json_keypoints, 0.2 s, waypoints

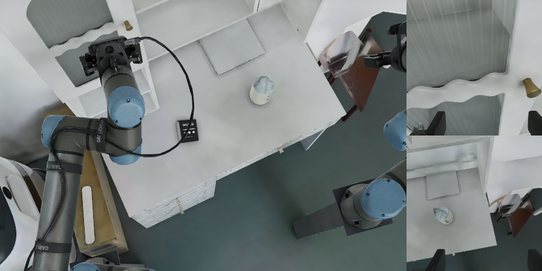R 373 -517 726, 47 0 -88, 1 -100 0, 87. L 545 205 844, 81 5 -59, 2 -100 -7, 88. Camera -47 116 2037, 24 -7 -97, -27 -96 0
{"right": {"points": [317.2, -517.8, 832.3, 372.9, -463.7, 726.3, 373.6, -570.8, 726.2]}, "left": {"points": [448.4, 198.1, 914.4, 546.1, 150.9, 840.0, 544.3, 258.3, 847.5]}}

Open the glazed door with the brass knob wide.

{"left": {"points": [438.8, 143.5, 920.4, 540.9, 91.4, 855.8, 539.7, 199.0, 856.8]}}
